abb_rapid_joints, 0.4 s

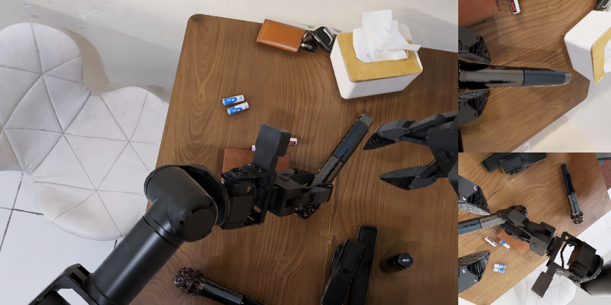R joints -103 -69 118 -85 -19 -44 56, 431 -252 269, 0 60 -80, 67 60 45, 53. L joints -22 0 -36 -87 48 56 12, 438 -193 87, 36 -69 -63, -52 -71 48, 38. Camera 177 -31 1041, 31 3 -95, 8 -100 0
T_ROB_R: MoveAbsJ [-103.3,-68.5,117.9,-84.9,-19.5,-43.9,56.3], vmax, fine, tool0;
T_ROB_R: g_MoveTo 52.9;
T_ROB_L: MoveAbsJ [-22.1,-0.2,-35.6,-87.2,48.0,55.7,11.9], vmax, fine, tool0;
T_ROB_L: g_MoveTo 37.7;

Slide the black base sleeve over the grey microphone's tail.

T_ROB_R: g_MoveTo 53.7;
T_ROB_L: MoveAbsJ [-40.6,-0.3,-61.1,-66.9,79.1,37.2,31.0], vmax, fine, tool0;
T_ROB_L: g_MoveTo 0.0;
